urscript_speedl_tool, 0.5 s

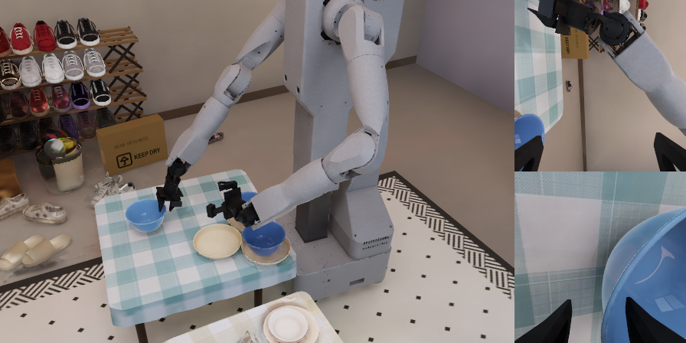R -393 1271 1575, -29 95 -13, -86 -32 -40, 44. L -129 1059 1399, -52 18 84, -9 -98 16, 89. Base. Camera 1343, 0 56 83, 100 0 0

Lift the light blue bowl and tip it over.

speedl(in_tool([-0.004, 0.000, 0.000, 0.00, -0.01, 0.00]), a=5) # right
rq_move(127) # right
speedl(in_tool([0.000, 0.000, 0.000, 0.00, 0.00, 0.00]), a=5) # left
rq_move(0) # left
set_base([0.000, 0.000, 0.000])
